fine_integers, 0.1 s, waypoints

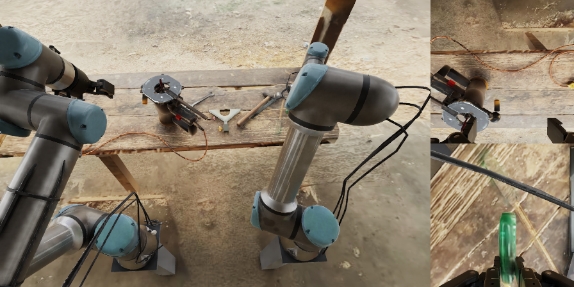R 619 -416 63, 0 0 -100, 78 63 0, 21. L 368 363 412, 47 -2 -88, 1 100 -2, 88. Camera -170 20 947, 54 -2 -84, -4 -100 0
61869,-41589,6271,13479,28337,-43,2142,36842,36349,41237,117,26492,-268,8760

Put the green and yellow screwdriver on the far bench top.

61949,-41552,6516,13447,28346,-73,29,36842,36350,41238,116,26492,-267,8760
